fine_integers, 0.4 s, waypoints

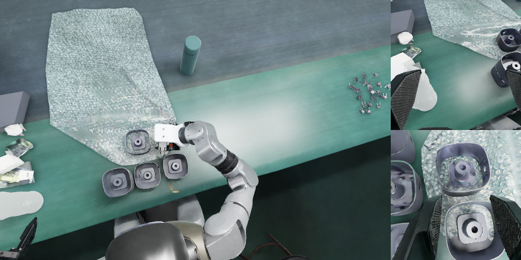R 282 -61 102, 20 66 -72, 97 -25 4, 44. L 160 279 258, 75 -32 -58, -36 -93 6, 82. Camera 144 -33 847, 18 -20 -96, -27 -95 14
28197,-6135,10249,-20237,-15940,-8508,4438,16041,27931,25757,25750,-4330,13120,8220

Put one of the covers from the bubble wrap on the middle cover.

30051,-2234,7768,-19329,-17777,-6158,3782,16042,27933,25762,25751,-4330,13123,8220
